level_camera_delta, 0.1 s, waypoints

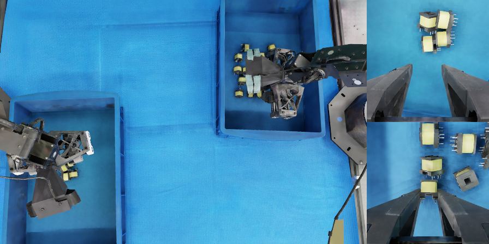R 225 772 237, -28 96 1, 0 -1 100, 14. L -228 735 77, 0 100 0, -96 0 -28, 29. Camera 802, 4 98 21, 100 -4 0

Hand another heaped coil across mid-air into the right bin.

R500500501500500501509 L498504500500495501501
